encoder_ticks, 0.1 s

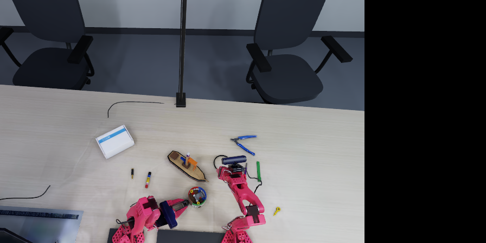R joints -11 -6 39 25 74, 240 -143 39, 51 8 -85, -9 -98 -15, 20. L joints 61 25 80 -80 92, 110 6 18, 45 -78 -43, -87 -50 0, 19. Camera -105 24 878, 57 0 -82, 4 -100 3
1924,1984,2495,2330,2890,20,2745,2334,2959,1138,3100,19

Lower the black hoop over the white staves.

1927,2087,2305,2531,2895,22,2745,2334,2959,1138,3100,0
